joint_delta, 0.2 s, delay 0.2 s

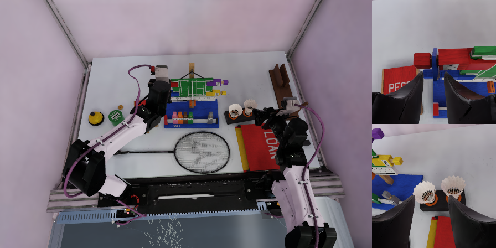R joints -6 31 19 5 -19 12, 275 -268 204, 97 23 -10, 20 -94 -27, 46. L joints -36 84 58 1 -32 -12, 390 124 215, 94 -4 -35, -5 -100 -3, 26. Camera -184 38 978, 47 -1 -88, -4 -100 -2

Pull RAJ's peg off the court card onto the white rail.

R636567479642686765499 L423428457480398469500
